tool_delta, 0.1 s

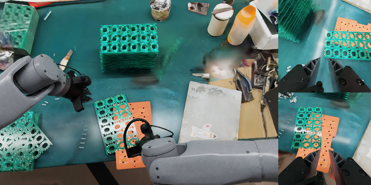R 21 785 167, -12 91 39, 96 0 29, 22. L -178 786 322, 37 92 14, 33 2 -95, 20. Camera 858, 0 92 40, 100 0 0

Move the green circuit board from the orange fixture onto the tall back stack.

R500493503500500500499 L503501503499499501499
